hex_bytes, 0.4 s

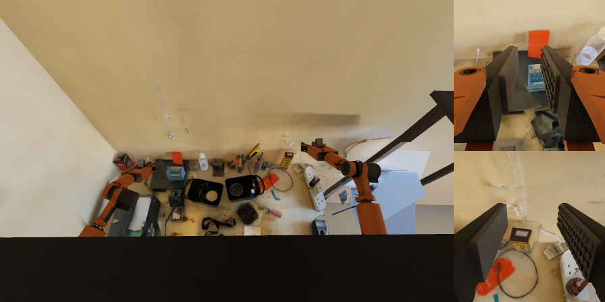R 388 769 548, 0 65 76, 100 -2 2, 43. L -366 835 476, 6 70 71, 100 0 -8, 20. Base. Camera 1164, 0 83 55, 100 0 0

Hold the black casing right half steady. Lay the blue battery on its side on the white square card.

7317648258138207ED62A7C38DE8757757E3880B38800800800
